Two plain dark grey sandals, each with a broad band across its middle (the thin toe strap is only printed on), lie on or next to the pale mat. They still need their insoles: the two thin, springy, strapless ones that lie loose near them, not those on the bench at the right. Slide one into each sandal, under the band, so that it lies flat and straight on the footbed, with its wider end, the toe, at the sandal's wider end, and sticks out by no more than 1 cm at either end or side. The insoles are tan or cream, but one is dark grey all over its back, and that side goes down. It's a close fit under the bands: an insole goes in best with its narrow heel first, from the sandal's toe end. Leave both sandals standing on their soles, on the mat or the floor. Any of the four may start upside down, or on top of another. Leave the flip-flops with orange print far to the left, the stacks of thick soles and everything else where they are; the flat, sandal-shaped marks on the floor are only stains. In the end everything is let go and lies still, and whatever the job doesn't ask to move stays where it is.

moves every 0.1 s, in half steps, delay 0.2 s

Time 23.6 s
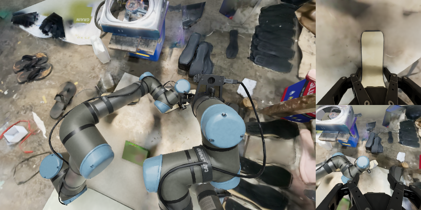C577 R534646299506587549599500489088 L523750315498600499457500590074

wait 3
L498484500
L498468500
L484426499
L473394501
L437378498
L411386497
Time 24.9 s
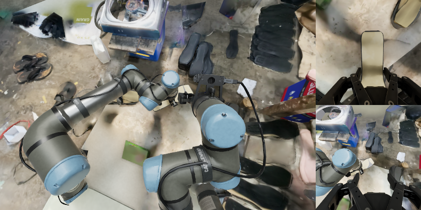C577 R534646299506587549599500489088 L505724315497600499456500590074

L356450509502484498490
L355456513502484498490
L352462517500482500490
L352466519500480500490
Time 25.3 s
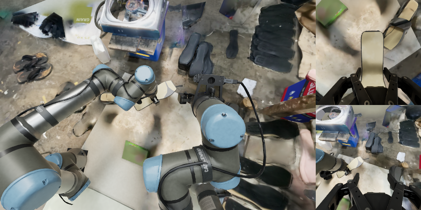C577 R534646299506587549599500489088 L476713316498600499446500584074

L350472520500480500490
L351476523502478498490
L350480526502478498490
L352482529502478498490
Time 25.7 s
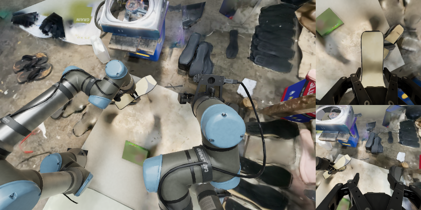C577 R534646299506587549599500489088 L449708320498600499436500577074

L351486533500478500490
L351488533500478500490
L353490535500476500490
L352492537502476498490
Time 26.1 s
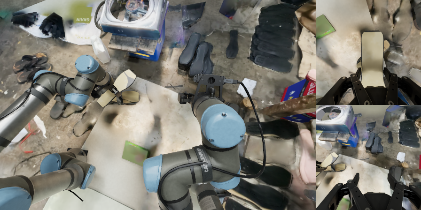C577 R534646299506587549599500489088 L422706326498600499425499566074

L354496541502478498490
L355498544502478498490
L357502546500478500490
L356504548500478500490
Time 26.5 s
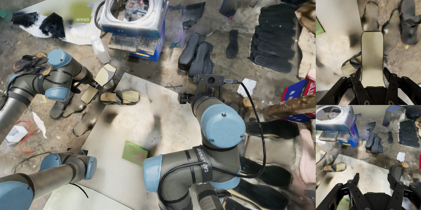C577 R534646299506587549599500489088 L399705332499600500417499556074

L358508552500480500490
L357508556502480500490
L360514561500482498490
L362516563500482498490
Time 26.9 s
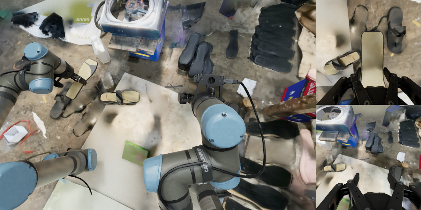C577 R534646299506587549599500489088 L369707342499600499410499543074

L365524566500486498490
L370530565502486500490
L391540559502490500490
L411546550500490500490
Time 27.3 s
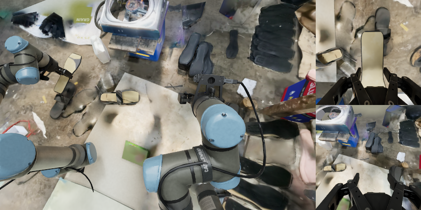C577 R534646299506587549599500489088 L345711353500600499406500533074

L447542533
L470536519
L493520507
L498510502
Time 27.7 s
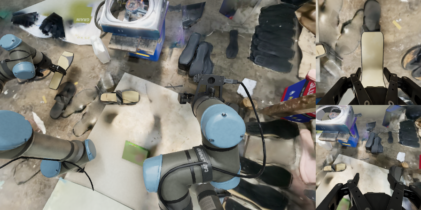C577 R534646299506587549599500489088 L333718360500600499404500529074

hold
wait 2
L500514500
L500528502
L502562502
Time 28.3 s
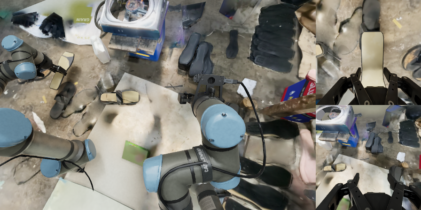C577 R534646299506587549599500489088 L332720360500600499404500529074

L501586504
L502604498
L501604496
L493580470
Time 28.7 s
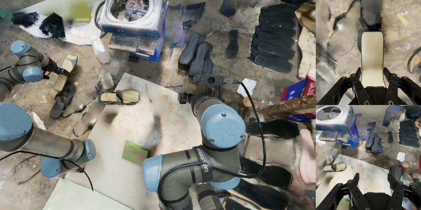C577 R534646299506587549599500489088 L332733361500600500404500529074

L485556450
L479524431
L479508429
L479498429
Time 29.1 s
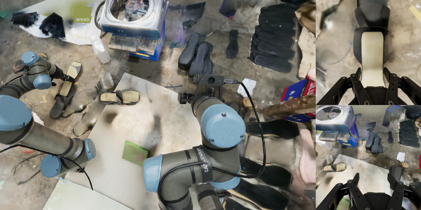C577 R534646299506587549599500489088 L330746353500600499404500529074

L479500431
L478500435
L478500433
L483498448
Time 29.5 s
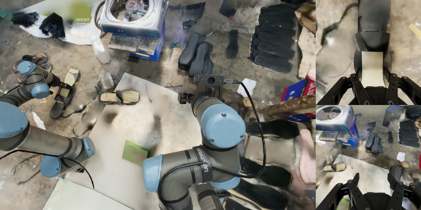C577 R534646299506587549599500489088 L327746342500600499404500529074

L487498461
L495498483500500500514
L498498491500498500514
L500498500500500500514
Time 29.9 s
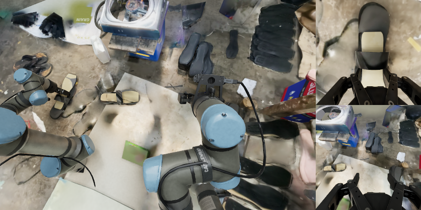C577 R534646299506587549599500489088 L324746332500600499404500529074

L500498502502500500508
hold
hold
hold
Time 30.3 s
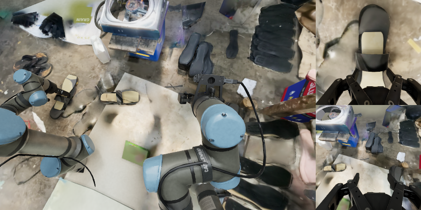C577 R534646299506587549599500489088 L324746332500600499404500529088

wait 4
L501488506
L504476513
L511472537
L518478556
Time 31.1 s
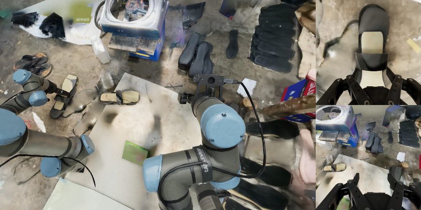C577 R534646299506587549599500489088 L324744333500600500404500529088

L525488580500500500460
L528496589498500500460
L534502608498500500460
L536502621498500500470
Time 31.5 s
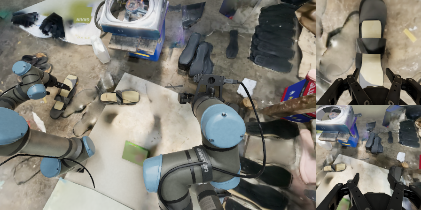C577 R534646299506587549599500489088 L328740346500600500404500529069

L538504621500500500486
L536506613500500500493
L527518583
L521526563
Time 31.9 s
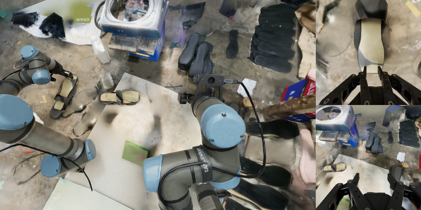C577 R534646299506587549599500489088 L334740365500600500404500529039

L509534526
L502532509
L495522483
L493512472
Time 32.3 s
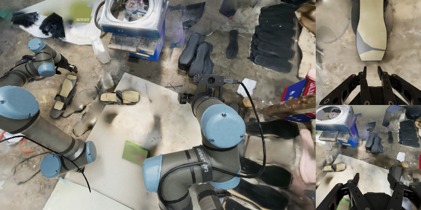C577 R534646299506587549599500489088 L337745375500600500404500529039

L488502455
L485496448
L483494442
L484492444
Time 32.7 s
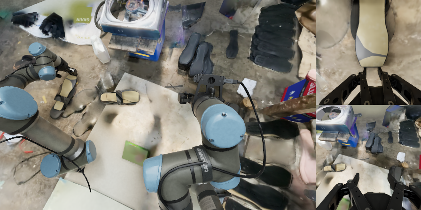C577 R534646299506587549599500489088 L335746368500600500404500529039

L487494453
L491496464
L493500474
L492500476
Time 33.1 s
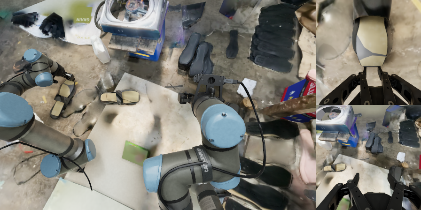C577 R534646299506587549599500489088 L332745360500600500404500529039

L495500485
L499500494
hold
hold
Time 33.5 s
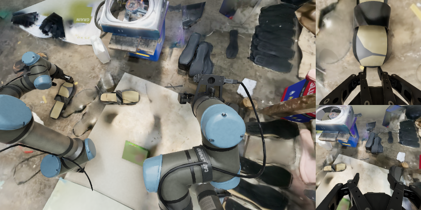C577 R534646299506587549599500489088 L331745357500600500404500529039

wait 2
L502488502500500500540
L503474507500500500540
L502436509500500500540
L502408511500500500534
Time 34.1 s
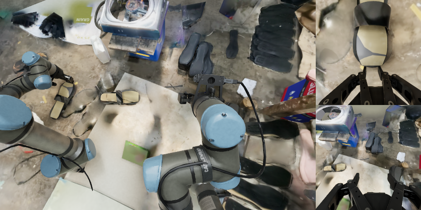C577 R534646299506587549599500489088 L332743357500600500404500529054

L501378506500500500521
L501370504500500500508
L500380500
L500398498
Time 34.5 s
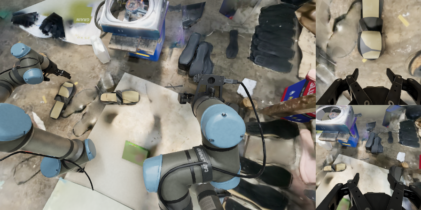C577 R534646299506587549599500489088 L332724359500600499404500529088

L500432498
L500452498
L498480500
L498490500
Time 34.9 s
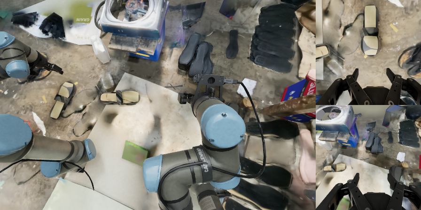C577 R534646299506587549599500489088 L332710358500600500404500529088

hold
hold
hold
hold
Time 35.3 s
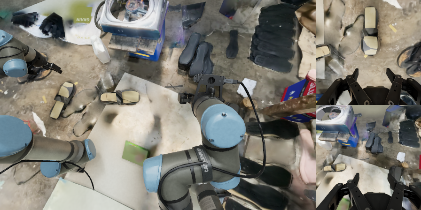C577 R534646299506587549599500489088 L332708358500600500404500529088

hold
hold
hold
hold
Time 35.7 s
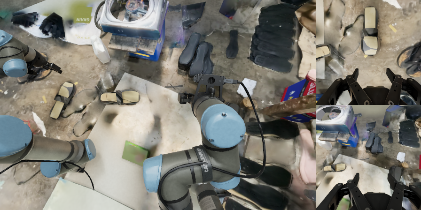C577 R534646299506587549599500489088 L332708358500600500404500529088

hold
hold
hold
hold
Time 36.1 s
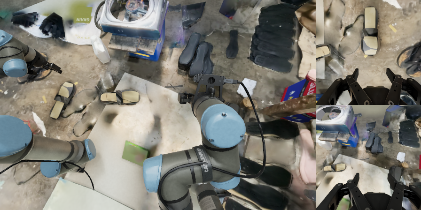C577 R534646299506587549599500489088 L332708358500600500404500529088

hold
hold
hold
hold
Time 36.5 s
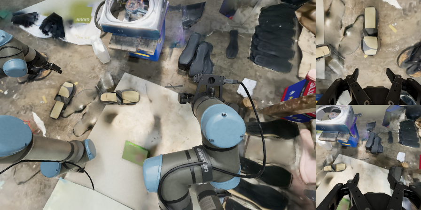C577 R534646299506587549599500489088 L332708358500600500404500529088

done
